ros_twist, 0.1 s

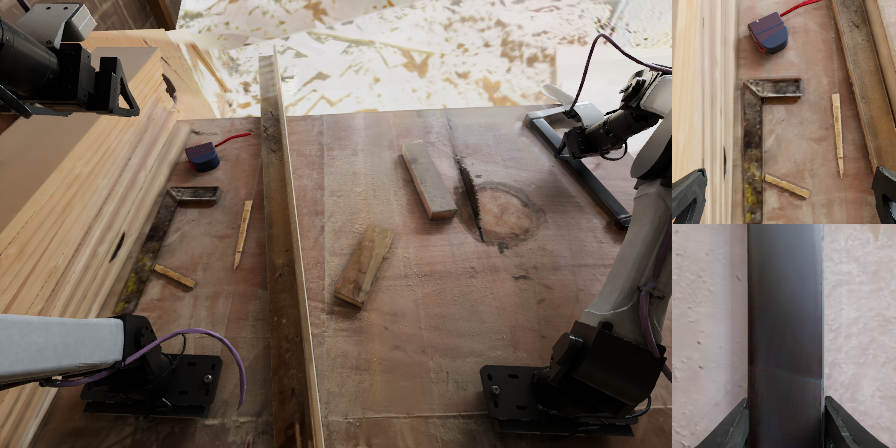R 537 -528 22, 44 8 -90, 21 -98 1, 32. L 282 347 318, 52 1 -85, 0 -100 -1, 89. Camera -83 3 562, 59 4 -81, 4 -100 -2

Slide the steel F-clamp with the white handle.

right_twist: {linear: {x: 0.006, y: -0.008, z: 0.006}, angular: {x: -0.07, y: -0.04, z: -0.02}}
right_gripper: {position: 0.000}
left_twist: {linear: {x: 0.000, y: 0.000, z: 0.000}, angular: {x: 0.00, y: 0.00, z: 0.00}}
left_gripper: {position: 0.089}
